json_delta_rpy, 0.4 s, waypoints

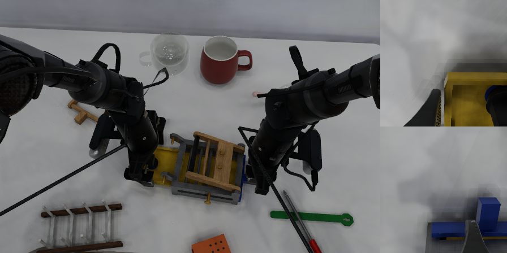R 317 -128 52, 0 10 -99, -99 12 1, 36. L 346 80 22, -2 -16 -99, 99 -11 -1, 91. Camera 8 -16 694, 54 3 -84, 5 -100 0

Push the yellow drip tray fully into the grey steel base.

{"right": {"position": {"x": 0.1, "y": 2.3, "z": -29.5}, "rotation": {"roll": -0.5, "pitch": -0.4, "yaw": 0.4}, "grip": 0.31}, "left": {"position": {"x": 0.0, "y": -0.1, "z": 0.0}, "rotation": {"roll": 0.1, "pitch": 0.0, "yaw": -0.1}}}
